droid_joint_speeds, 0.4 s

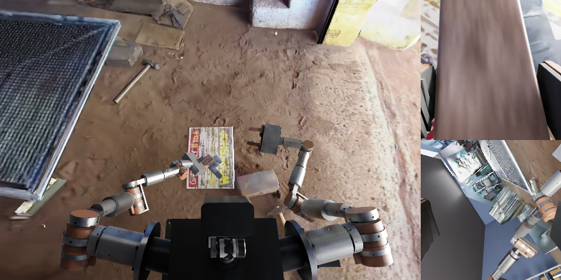R joints -70 98 136 -70 66 102 22, 553 -167 402, 24 97 -6, -53 8 -85, 72. L joints -117 -92 151 -35 -35 13 7, 563 87 54, 38 -52 -77, -81 -58 -1, 58. Camera -118 30 1543, 50 1 -87, -1 -100 -1

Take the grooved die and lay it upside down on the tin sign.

[0.00, 0.00, 0.00, 0.00, 0.00, 0.00, 0.00, 0.00, 0.02, -0.03, -0.15, -0.02, -0.19, 0.05, 0.39, 0.22]
